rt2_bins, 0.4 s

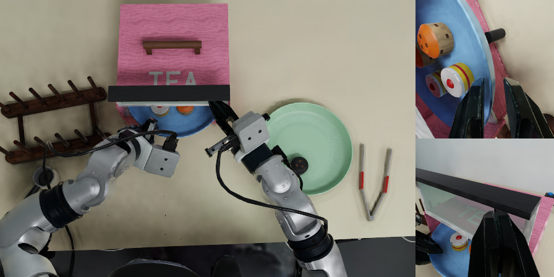R 363 -52 199, 80 60 0, 60 -80 -1, 0. L 342 62 81, 51 -24 -83, -74 37 -56, 16. Camera 93 -53 930, 27 1 -96, 4 -100 0

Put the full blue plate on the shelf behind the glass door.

0 128 128 128 128 128 128 255 123 123 130 117 108 125 207
